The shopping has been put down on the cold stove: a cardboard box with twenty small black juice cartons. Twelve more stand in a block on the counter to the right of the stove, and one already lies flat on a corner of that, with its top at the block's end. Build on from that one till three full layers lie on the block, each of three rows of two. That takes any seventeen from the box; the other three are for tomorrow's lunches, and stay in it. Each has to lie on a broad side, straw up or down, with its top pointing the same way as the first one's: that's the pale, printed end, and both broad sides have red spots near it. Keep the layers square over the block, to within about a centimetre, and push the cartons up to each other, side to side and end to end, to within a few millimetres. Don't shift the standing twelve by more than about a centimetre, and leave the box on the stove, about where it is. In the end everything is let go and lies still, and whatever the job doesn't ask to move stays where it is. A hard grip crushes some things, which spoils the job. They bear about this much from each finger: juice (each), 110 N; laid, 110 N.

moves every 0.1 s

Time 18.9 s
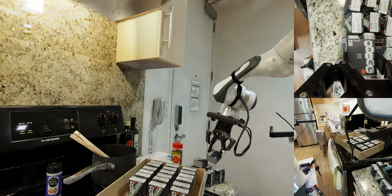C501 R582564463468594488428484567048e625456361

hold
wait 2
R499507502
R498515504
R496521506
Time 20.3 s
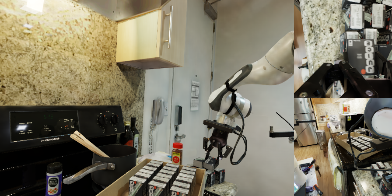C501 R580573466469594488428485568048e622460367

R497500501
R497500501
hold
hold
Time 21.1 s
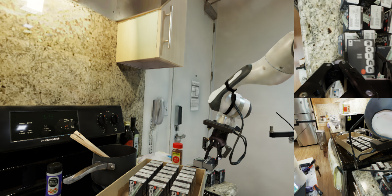C501 R579573466468594488427484567048e622460367

R501500500500500500516
R501500500500500500516
R501500500500500500516
R502501499500500500507
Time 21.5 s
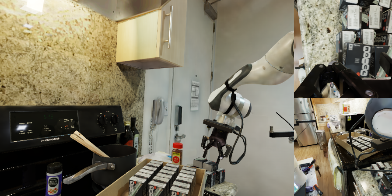C501 R579573467468594488428483567064e622460367

R502501498
R501502498
R501502497
R500502497
R500502497
R500501497
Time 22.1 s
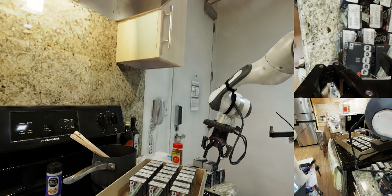C501 R579573467468594488428483567064e622460367

R500501498
R500503498
R500505499
R500506499
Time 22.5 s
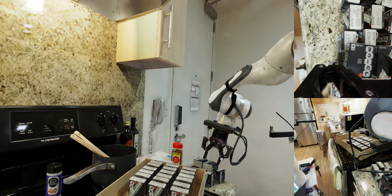C501 R579574466468594488427484567064e622460367

R500506501
R498504503
R496503505
R494501507
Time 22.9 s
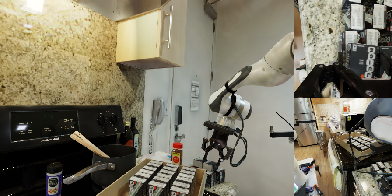C501 R579575466468594487427484567064e621460368

R493500509
R492500511
R492499512
R493500511
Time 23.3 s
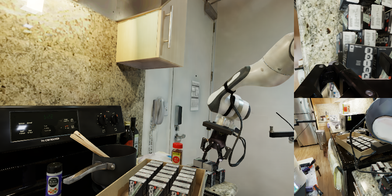C501 R578575467467594488427483567064e621461368

R494500509
R495499508
R496499507
R496499506
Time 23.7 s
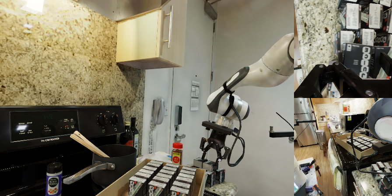C501 R577575468468594488427483566064e620461369

R497499505
R497500503
R498500502
hold
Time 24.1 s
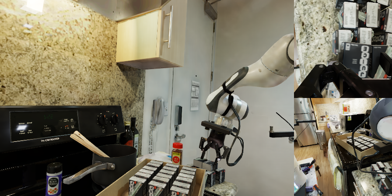C501 R577575469468594489427483567064e620461370

hold
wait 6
R506495492
R510492485
R514484482
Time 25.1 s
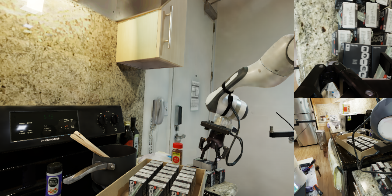C501 R577575469468594488428483567064e620461369

R517477479
R512465471501499496500
R506457465503498491500
R486454451506496483500
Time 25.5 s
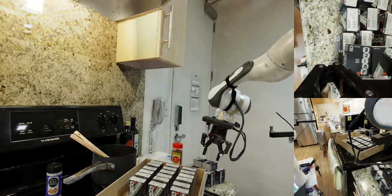C501 R578567465472595489426486566064e622458364

R467454440509495477500
R450460432511493475500
R442467429513492475500
R442473432514492478500
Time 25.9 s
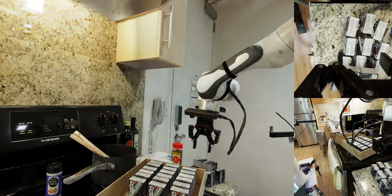C501 R563556450493600497421496561064e623453351

R445477438514492480500
R449484440514493482500
R450490441513493482500
R450493442513492484500
